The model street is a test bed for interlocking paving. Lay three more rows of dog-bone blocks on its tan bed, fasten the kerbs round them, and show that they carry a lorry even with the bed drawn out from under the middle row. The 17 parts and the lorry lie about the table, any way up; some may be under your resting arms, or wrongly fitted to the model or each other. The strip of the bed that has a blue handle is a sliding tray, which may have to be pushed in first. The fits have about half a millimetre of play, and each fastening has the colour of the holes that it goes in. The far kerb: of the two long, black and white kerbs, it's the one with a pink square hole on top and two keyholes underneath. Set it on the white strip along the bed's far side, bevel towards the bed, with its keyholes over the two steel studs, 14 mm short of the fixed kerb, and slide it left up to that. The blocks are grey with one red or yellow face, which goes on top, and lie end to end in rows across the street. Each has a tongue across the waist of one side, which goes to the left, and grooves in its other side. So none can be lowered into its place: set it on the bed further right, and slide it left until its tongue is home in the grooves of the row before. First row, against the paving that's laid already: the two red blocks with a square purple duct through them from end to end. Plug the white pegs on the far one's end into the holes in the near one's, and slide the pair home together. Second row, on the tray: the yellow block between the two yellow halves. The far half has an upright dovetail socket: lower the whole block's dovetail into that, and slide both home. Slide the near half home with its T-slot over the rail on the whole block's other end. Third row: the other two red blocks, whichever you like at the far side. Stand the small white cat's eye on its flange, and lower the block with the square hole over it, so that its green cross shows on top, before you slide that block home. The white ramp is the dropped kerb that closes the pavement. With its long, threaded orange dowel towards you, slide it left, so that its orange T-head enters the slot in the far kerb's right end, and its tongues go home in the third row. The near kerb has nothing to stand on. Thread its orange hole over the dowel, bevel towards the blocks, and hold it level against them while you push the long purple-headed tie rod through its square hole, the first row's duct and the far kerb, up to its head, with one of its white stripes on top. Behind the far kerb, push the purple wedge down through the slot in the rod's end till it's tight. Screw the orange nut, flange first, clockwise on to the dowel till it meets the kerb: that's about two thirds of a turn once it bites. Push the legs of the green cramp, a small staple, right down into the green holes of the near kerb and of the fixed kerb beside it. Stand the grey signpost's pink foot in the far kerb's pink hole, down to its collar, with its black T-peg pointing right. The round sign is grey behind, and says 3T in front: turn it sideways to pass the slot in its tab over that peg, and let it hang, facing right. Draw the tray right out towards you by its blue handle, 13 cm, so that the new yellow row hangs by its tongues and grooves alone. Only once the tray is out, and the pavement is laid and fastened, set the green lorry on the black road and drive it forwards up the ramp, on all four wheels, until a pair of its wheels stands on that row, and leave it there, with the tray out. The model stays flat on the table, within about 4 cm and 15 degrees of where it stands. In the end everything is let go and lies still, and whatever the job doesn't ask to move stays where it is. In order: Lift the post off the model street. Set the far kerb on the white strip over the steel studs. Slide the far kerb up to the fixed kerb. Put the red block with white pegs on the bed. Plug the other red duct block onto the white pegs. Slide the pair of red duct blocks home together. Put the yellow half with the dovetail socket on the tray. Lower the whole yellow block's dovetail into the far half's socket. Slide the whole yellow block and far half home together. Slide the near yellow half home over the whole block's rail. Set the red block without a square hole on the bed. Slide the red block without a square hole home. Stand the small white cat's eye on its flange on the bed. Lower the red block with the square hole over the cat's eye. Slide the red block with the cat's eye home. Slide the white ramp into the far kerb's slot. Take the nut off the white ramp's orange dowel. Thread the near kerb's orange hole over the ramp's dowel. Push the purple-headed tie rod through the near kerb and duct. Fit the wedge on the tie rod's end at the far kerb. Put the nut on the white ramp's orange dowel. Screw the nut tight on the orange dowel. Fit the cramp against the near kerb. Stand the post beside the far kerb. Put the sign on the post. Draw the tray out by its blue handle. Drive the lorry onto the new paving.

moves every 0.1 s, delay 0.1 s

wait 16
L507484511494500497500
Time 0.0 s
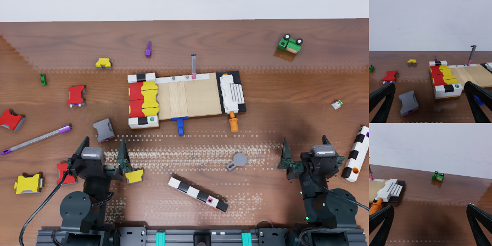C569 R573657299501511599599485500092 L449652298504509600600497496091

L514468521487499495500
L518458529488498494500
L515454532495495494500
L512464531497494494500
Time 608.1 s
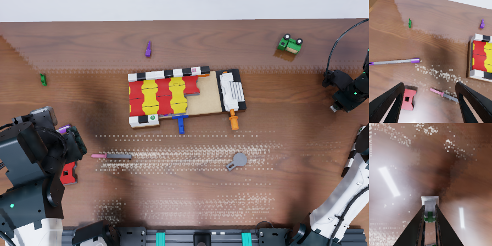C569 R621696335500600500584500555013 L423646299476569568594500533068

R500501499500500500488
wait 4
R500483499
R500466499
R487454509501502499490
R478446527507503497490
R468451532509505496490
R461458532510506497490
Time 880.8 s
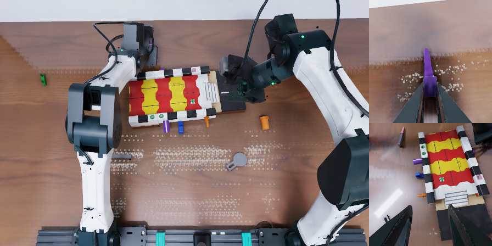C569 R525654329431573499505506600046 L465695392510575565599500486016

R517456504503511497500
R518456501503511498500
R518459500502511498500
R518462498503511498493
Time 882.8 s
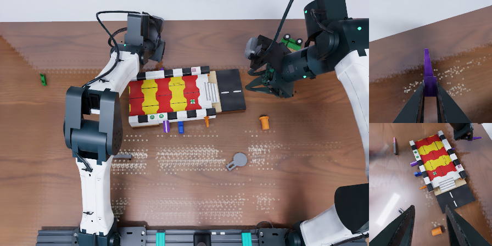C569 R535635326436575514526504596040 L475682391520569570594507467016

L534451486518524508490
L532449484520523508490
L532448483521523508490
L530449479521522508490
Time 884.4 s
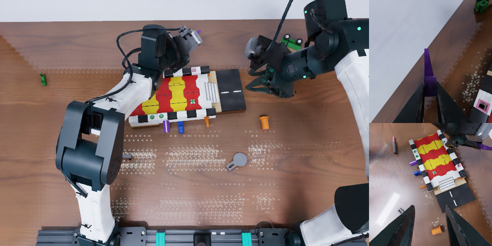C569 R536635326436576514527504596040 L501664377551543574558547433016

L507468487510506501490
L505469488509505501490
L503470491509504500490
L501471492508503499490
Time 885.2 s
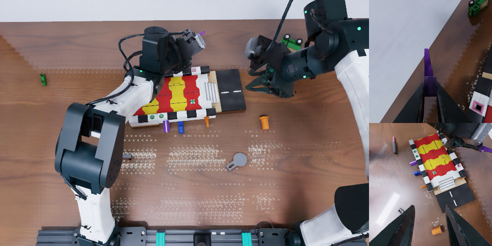C569 R536635326436576514527504596040 L503662375554541574553551433016

L500473493506502499490
L500473493506502499490
L499473493506502499490
L500473493506502499490
L500475495506501499490
L499480496505501499490
L499482496504501499490
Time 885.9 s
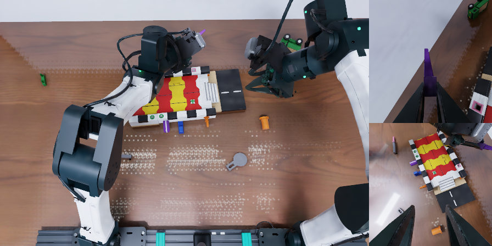C569 R536635326436576514527504596040 L503660375555539574553553433016

L499482496504501499490
L499482496504501499490
L499482496504501499490
L499482496504501499490
L499482496504501499490
L499483497504501499490
L499489499
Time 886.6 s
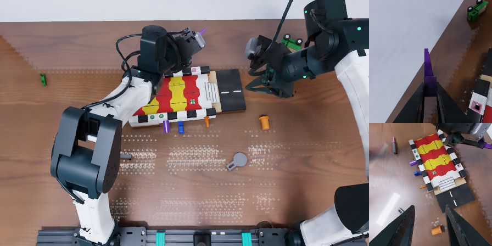C569 R536635326436576514527504596040 L503657374556537574552554434016

L499497500
L499502500
L498502500
L498502500
L498502500
L498503500
L498502500
hold
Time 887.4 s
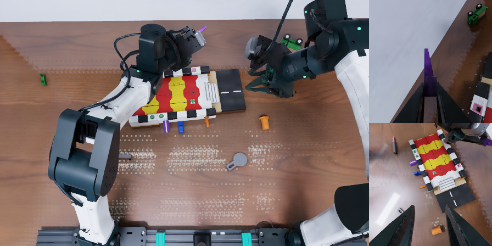C569 R536635326436576514527504596040 L504655374556536575552554434016

hold
L507495492506504502490
L515489483511510504490
L521486475515514507490
L526482470518516508490
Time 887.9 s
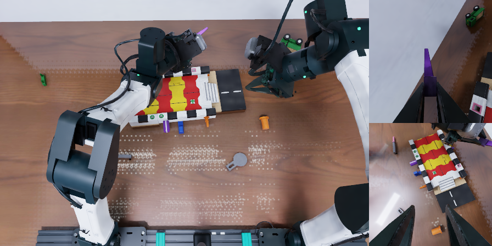C569 R536635326436576514527504596040 L505653371559532574548560436016

L526483468519516508490
L524486467519516508490
L521489467520515509490
L519490465520515509490
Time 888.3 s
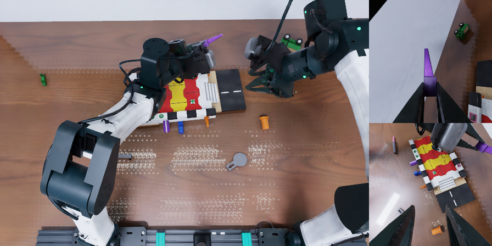C569 R536635326436576514527504596040 L513647361569520569534576444016

L518491464520514508490
L518490463521514508490
L517491462521513508490
L515492461521513508490
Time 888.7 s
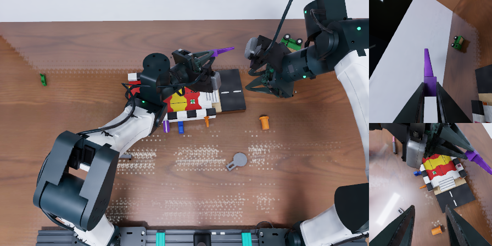C569 R536635326436576514527504596040 L518642349578509562521589460016

L513492460522512507490
L511494462521511506490
L509498473514508505490
L507502478511506505490
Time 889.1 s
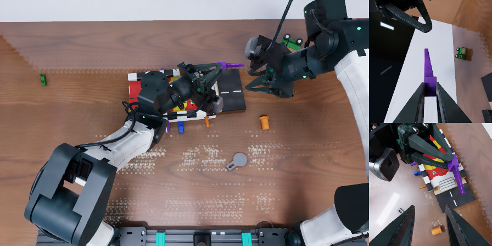C569 R536635326436576514527504596040 L521638336585500552512597481016

L505502480511505504490
L505502480511505503490
L504503486507504502490
L503508493503502502490
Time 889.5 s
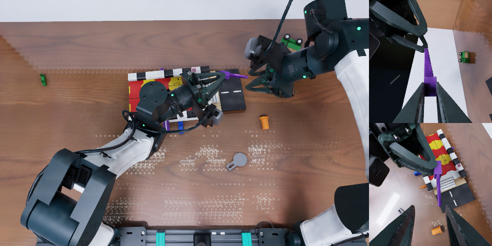C569 R536635326436576514527504596040 L523637330588496547508599493016

L502511498
L502513500
L502516501
L503521502497500501490
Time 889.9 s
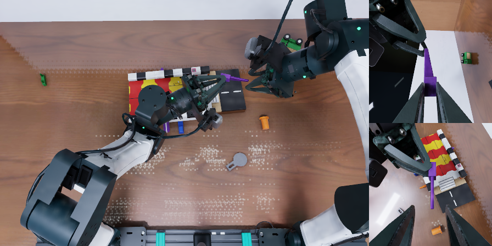C569 R536635326436576514527504596040 L523637328589494545508600497016

L503525503496500502490
L503527503495499502490
L503524503495499502490
L503520504495499502490
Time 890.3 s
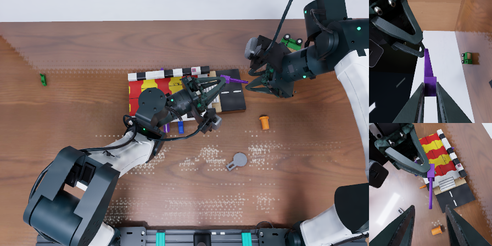C569 R536635326436576514527504596040 L523638328589493545509600499016

L502519504495499502490
L502518504495499502490
L502519504495499502490
L502519504495499502490
L502519504495499502490
L502518505495499502490
L502519505495499502490
L502515504496499502490
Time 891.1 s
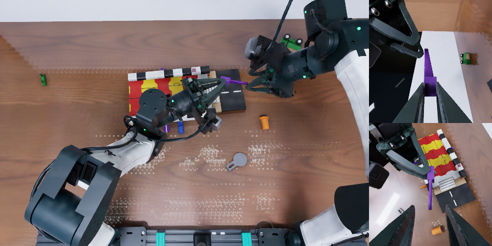C569 R536635326436576514527504596040 L523639328589493545508600498016

L502513503496499501490
L502512503496499501490
L501512504496499501490
L501512504496499501490
L501512504496499501490
L501512504496499501490
L501512504496499501490
L501510503497499501490
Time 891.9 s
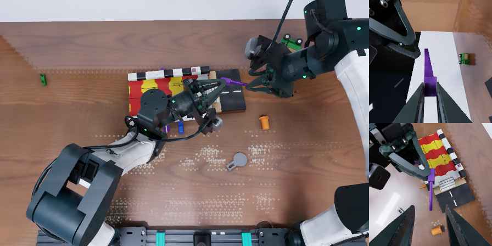C569 R536635326436576514527504596040 L523641328589495545508600497016

L500506503
L500502502
L500502502
L500501502
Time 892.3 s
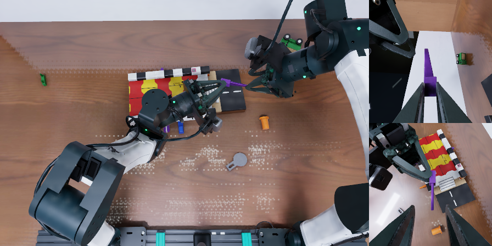C569 R536635326436576514527504596040 L523643328589496545507600495016

L500501502
L500501502
L500501502
L500501502
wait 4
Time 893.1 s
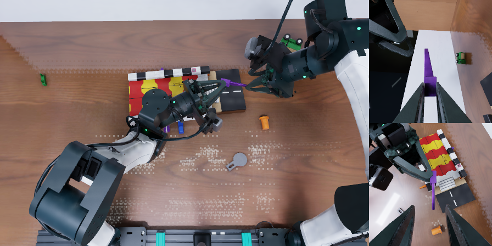C569 R536635326436576514527504596040 L523643328589496545507600495016

hold
R493508503
R488514505500501501500
R488518502
R487519496495501501500
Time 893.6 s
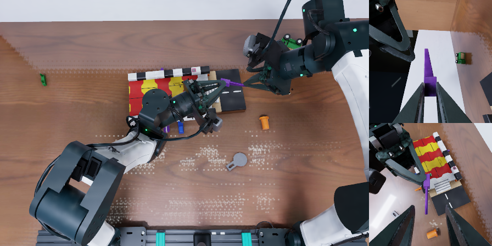C569 R534637329436575518527501596040 L523643328589496546507600495016

R489516497496501500500
R490515496497501500500
R491512496497501500500
R492511495497500500500
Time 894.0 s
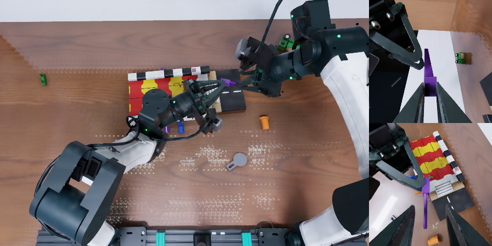C569 R531641330435574517528502596040 L523643328589496546507600494016

R492509496
R492510496
R492511495
R494510495497500499500
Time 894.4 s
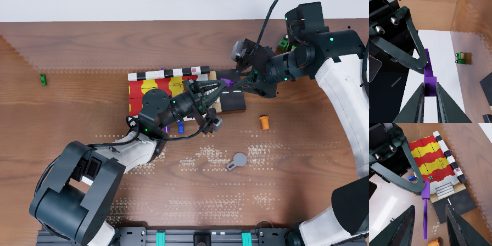C569 R529643331435574517528502596040 L523643328589496546507600494016

R496508495497500499500
R498507495
R498506495
R498506495
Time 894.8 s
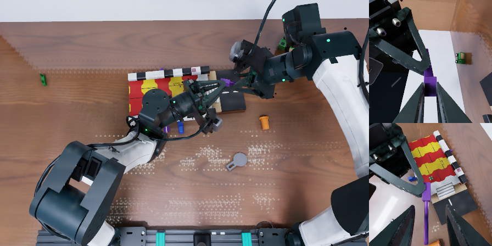C569 R529643330435574517529503596040 L523643329589496546507600495016

R498506495
R498506495
R498506495
R498506495
R498506495
R498504496
R498502498
hold
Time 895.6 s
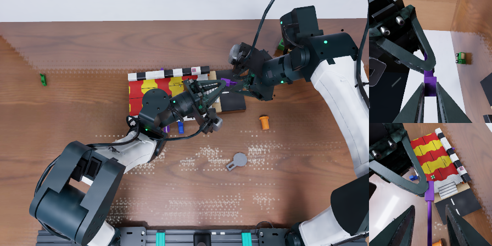C569 R528645329435575515528505596040 L523643329589496546507600495016

hold
hold
hold
R500499499500500500461
R500499499500500500461
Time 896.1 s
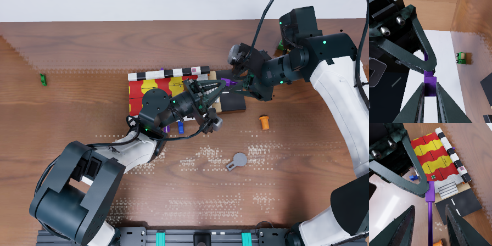C569 R528645329436575515528505596027 L523643329589496546507600495016

R500499499500500500486
hold
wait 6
L500500500500500500524
L500500500500500500524
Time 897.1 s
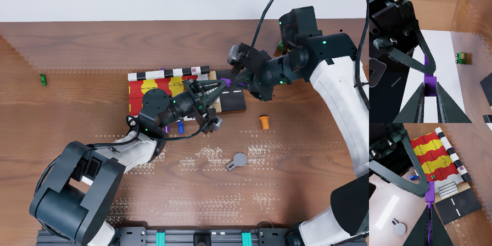C569 R528645329436575515528505596004 L523643329589496545507600494019

L500500500500500500517
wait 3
L491501496
L484501493
L480502490
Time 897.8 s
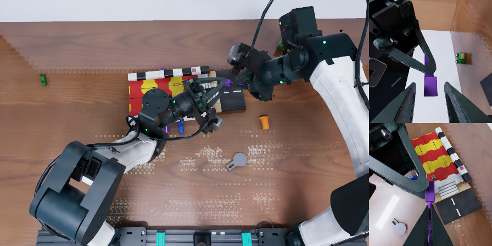C569 R528645329436575515529505596004 L523643328589496545507600494038

L481501491
L482495490
L484494489
L483495489
